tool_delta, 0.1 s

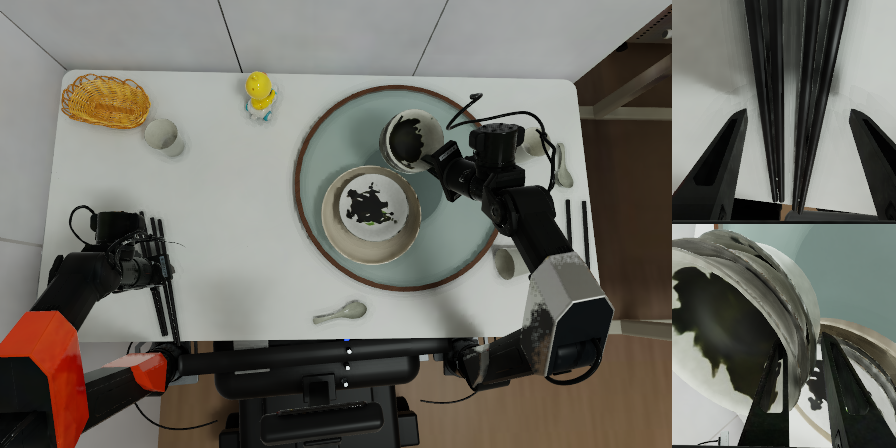R 212 727 248, -42 76 50, 47 65 -59, 18. L -325 824 35, 0 100 3, 97 -1 26, 61. Camera 853, 5 98 17, 100 -5 0

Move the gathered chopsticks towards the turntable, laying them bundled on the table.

R524505487503500498482 L500500500500500500501
